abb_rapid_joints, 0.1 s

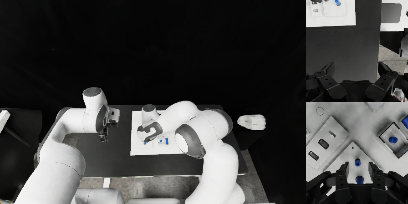R joints 19 21 11 -131 -7 151 35, 450 17 51, -2 -1 -100, -70 -72 2, 39. L joints 0 -40 -1 -153 0 112 45, 331 247 307, -2 1 -100, -100 1 2, 85. Camera -111 21 1093, 65 -3 -76, -2 -100 2
T_ROB_R: MoveAbsJ [18.9,20.9,10.7,-131.5,-7.2,150.5,34.8], vmax, fine, tool0;
T_ROB_R: g_MoveTo 39.0;
T_ROB_L: MoveAbsJ [-0.2,-39.9,-0.9,-152.5,0.0,111.9,44.9], vmax, fine, tool0;
T_ROB_L: g_MoveTo 85.0;

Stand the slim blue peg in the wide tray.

T_ROB_R: MoveAbsJ [19.2,21.4,10.0,-132.0,-8.8,152.8,35.3], vmax, fine, tool0;
T_ROB_R: g_MoveTo 39.1;
